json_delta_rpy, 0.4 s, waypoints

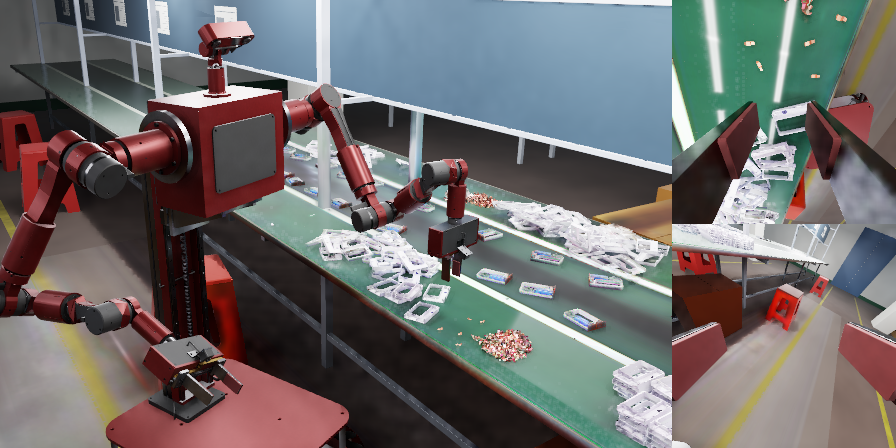R 423 -423 103, 93 1 -36, 13 -94 31, 92. L 576 293 139, 0 0 -100, -20 -98 0, 38. Base. Camera 1276 -1226 880, -54 77 -34, 82 58 0

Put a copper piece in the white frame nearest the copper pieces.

{"right": {"position": {"x": 0.0, "y": 0.1, "z": 0.2}, "rotation": {"roll": 0.0, "pitch": -0.1, "yaw": 0.0}}, "left": {"position": {"x": 54.0, "y": -57.0, "z": -91.6}, "rotation": {"roll": 0.1, "pitch": -0.6, "yaw": 12.7}, "grip": 0.33}, "base": {"forward": 0.1, "left": -0.1, "turn_left": -0.1}}
